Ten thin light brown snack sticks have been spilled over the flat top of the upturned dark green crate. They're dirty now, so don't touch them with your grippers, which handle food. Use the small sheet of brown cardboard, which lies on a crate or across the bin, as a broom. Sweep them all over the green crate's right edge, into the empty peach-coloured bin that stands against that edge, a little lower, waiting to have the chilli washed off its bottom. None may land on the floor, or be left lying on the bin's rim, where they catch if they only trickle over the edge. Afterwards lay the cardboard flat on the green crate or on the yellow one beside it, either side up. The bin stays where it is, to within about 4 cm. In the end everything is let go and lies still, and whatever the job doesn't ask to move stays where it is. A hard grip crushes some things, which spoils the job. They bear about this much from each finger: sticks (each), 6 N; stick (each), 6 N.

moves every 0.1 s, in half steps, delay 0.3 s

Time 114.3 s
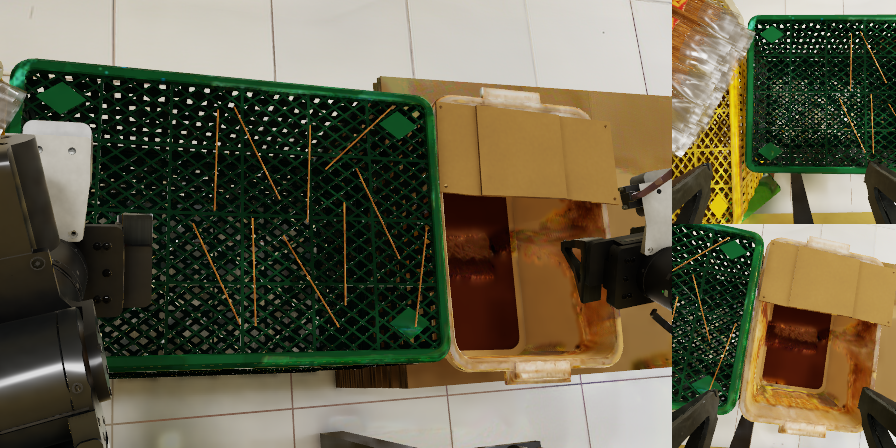C569 R626656288500585553596484525081 L486640278497587549600499507090

R527530555539456460500
R525526556539456460494
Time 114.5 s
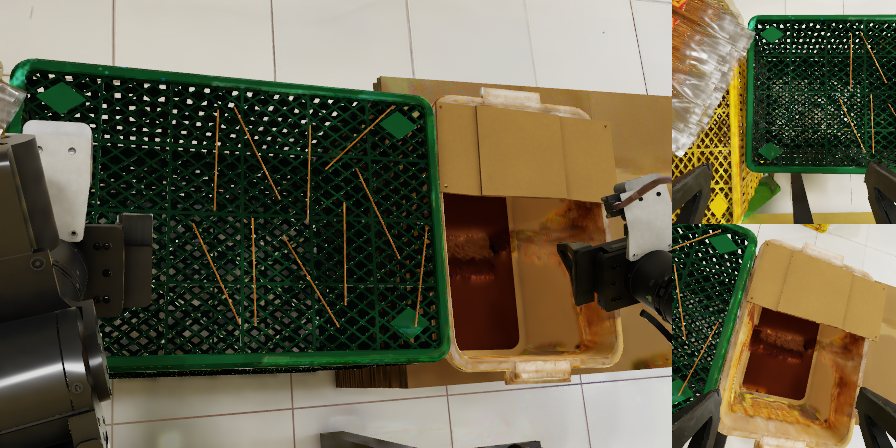C569 R629662290502582558591475532078 L486640278497587549600499507090

R525526556541454461500
R525524556541454461495
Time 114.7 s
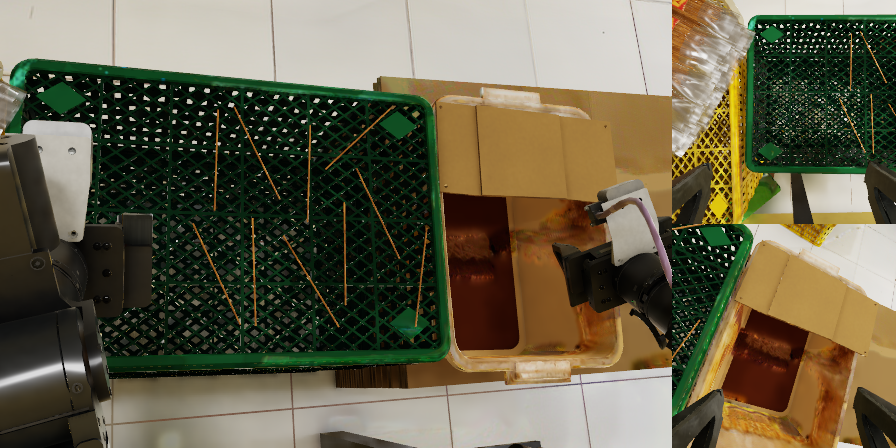C569 R631667292503578562585465539075 L486640278497587549600499507090

R525528556539454460500
R523530555539454460495
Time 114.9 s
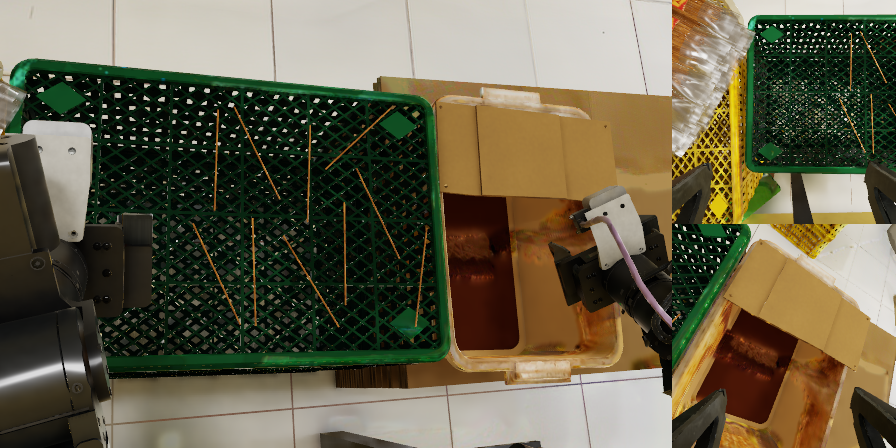C569 R633673294504574567578456544071 L486640278497587549600499507090

R521532554540454458500
R521528554540454458494
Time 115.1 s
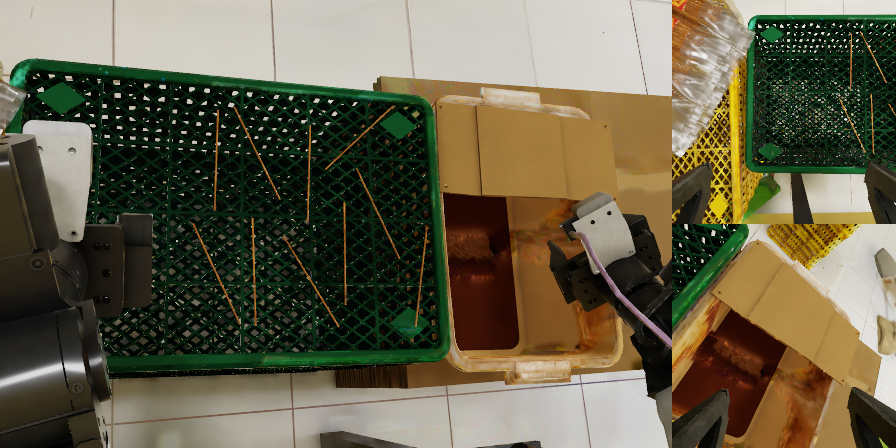C569 R636678297503569572570448548068 L486640278497587549600499507090

R521526554541452456500
R522522552541452456495
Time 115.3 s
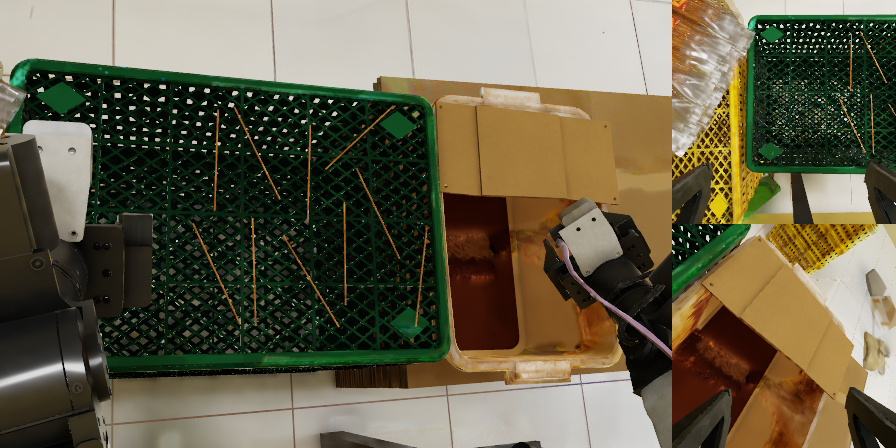C569 R638684299501566575561440551065 L486640278497587549600499507090

R521524550543452457500
R518524548543452457495
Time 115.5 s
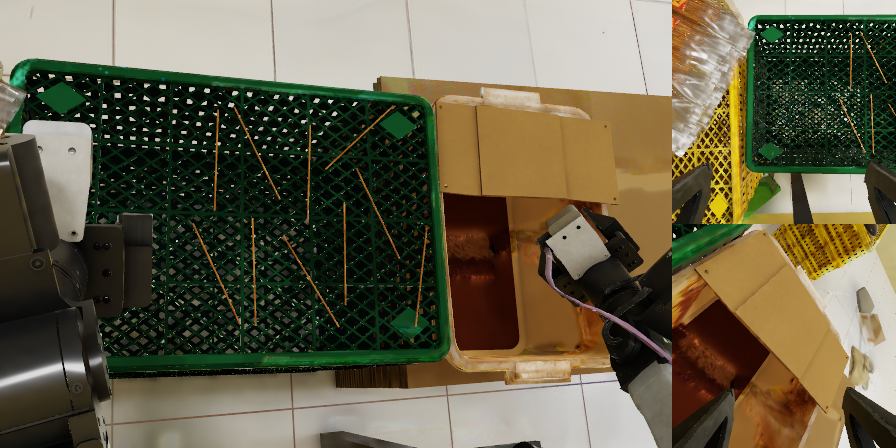C569 R641692302498561579548431554061 L486640278497587549600499507090

R516526547543452457500
R515528544541454456495
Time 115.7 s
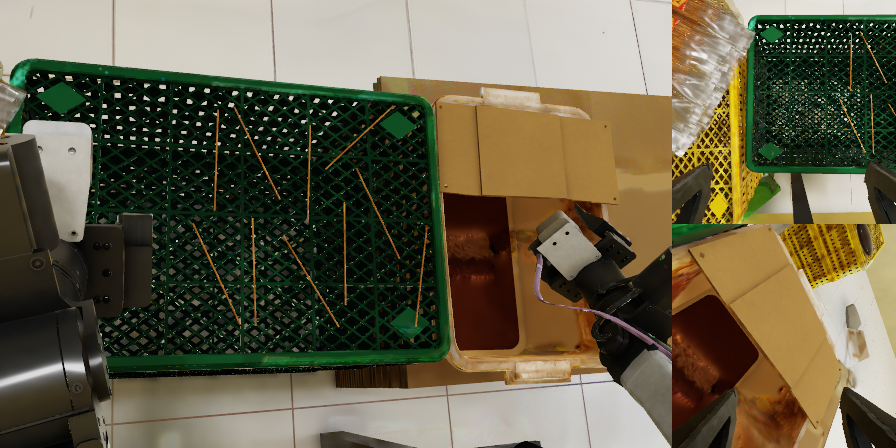C569 R643696304495557582540426554059 L486640278497587549600499507090

R514530541540456458500
R513530541538462461500
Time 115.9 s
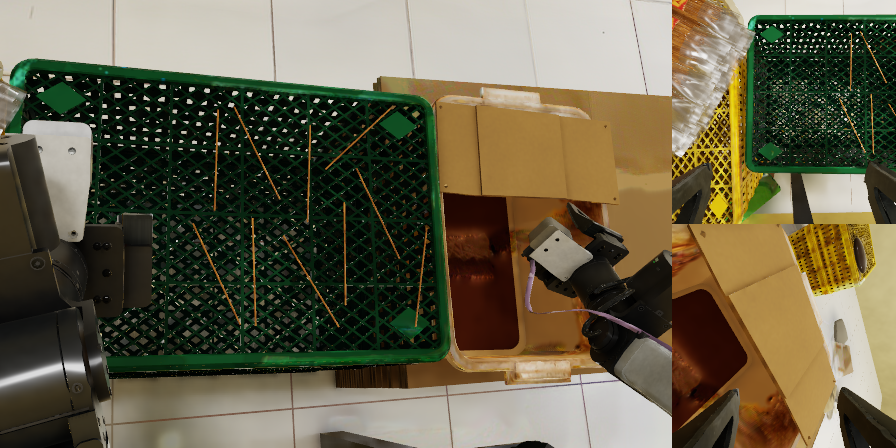C569 R645702306491553584529421553056 L486640278497587549600499507090

R512528542536466467500
R506506532529476475500
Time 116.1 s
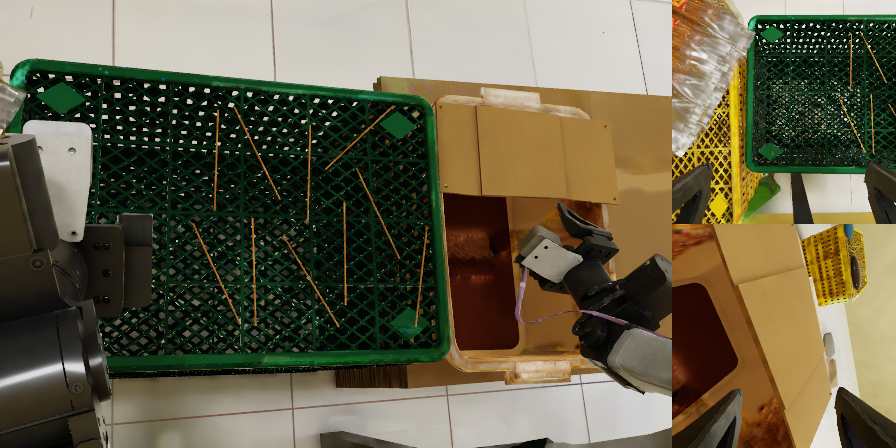C569 R646708308487549586519416551053 L486640278497587549600499507090

R502508526524482481500
R500510521518488487500
